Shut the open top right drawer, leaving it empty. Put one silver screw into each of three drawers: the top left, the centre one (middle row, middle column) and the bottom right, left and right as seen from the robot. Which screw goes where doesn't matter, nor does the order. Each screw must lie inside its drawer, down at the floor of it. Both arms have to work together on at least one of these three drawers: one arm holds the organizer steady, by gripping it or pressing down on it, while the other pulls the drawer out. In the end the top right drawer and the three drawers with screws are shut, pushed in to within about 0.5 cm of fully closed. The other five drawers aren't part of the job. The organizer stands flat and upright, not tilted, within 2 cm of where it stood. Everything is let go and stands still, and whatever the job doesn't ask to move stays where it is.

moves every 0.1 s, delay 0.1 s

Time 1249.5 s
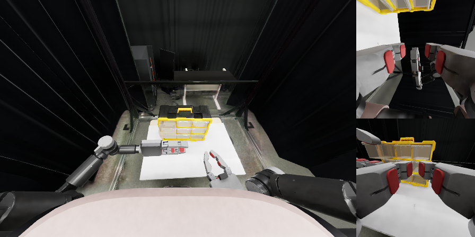C548 R549655315472506596596501528024e576611264 L513648320598514511514401497060e393619254 E500548

L504500499
L504501499498501500500
L503502499
L502501500
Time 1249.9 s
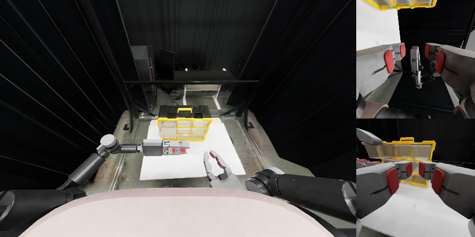C548 R549655315472506596596501528024e576611264 L515649320599514509515401499060e394619256 E500548

L503500499499501500500
L503500499
L502500500
L502501500499501500500
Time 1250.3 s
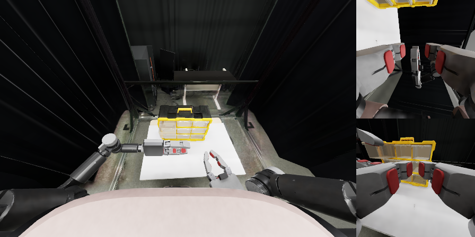C548 R549655315472506596596501528024e576611264 L516649320599514508514401500060e395618257 E500548

L502501500
L502500500500501500500
L502500499
L502500499499501500500
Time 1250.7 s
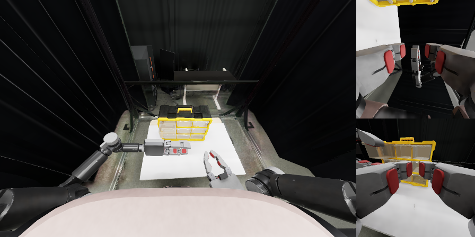C548 R549655315472506596596501528024e576611264 L517649319599515506515401500060e396618259 E500548

L502500499
L502500500499501501500
L502501500
hold
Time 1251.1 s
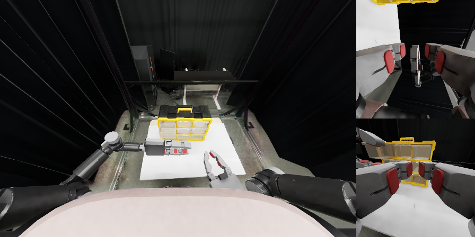C548 R549655315472506596596501528024e576611264 L518649319599515505515401501060e396617260 E500548

hold
hold
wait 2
R500506500e500507499 L500506500e501506501
R500513500e500514499 L500513500e501513501
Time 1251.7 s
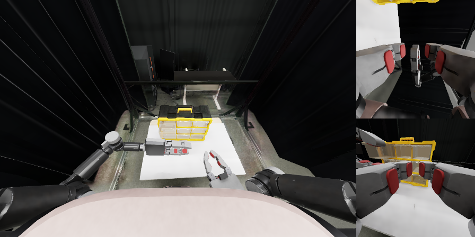C548 R549655315472506596596501528024e576611264 L518650319599515505515401501060e396618260 E500548

R500518500e500519499 L500518500e500518501
R500519500e500519499 L500519500e500518501
R500519500e500519499 L500519500e500518501
R500518500e500519499 L500518500e501518501
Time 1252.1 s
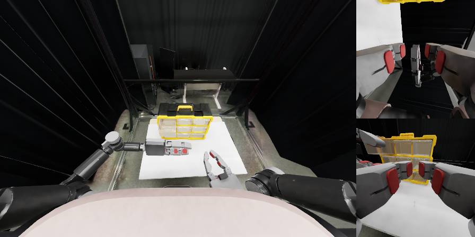C548 R547658316473506596596501527023e574614264 L517654320599515504515401501060e395621262 E500548

R500518500e500519499 L500518500e501518501
R500518500e500519499 L500518500e500518501
R500518500e499519499 L500518500e500519501
R500518500e499519499 L500518500e500519501
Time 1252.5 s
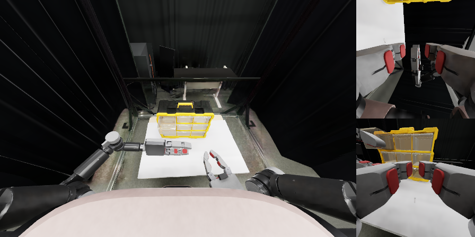C550 R548660314474506596597501526024e575616262 L518655318599515502515401501060e395622262 E500548

R500518500e500519499 L500518500e501518501
R500518500e500519499 L500518500e501518501
R500518500e500519499 L500518500e500519501
R500518500e500520499 L500518500e500519501
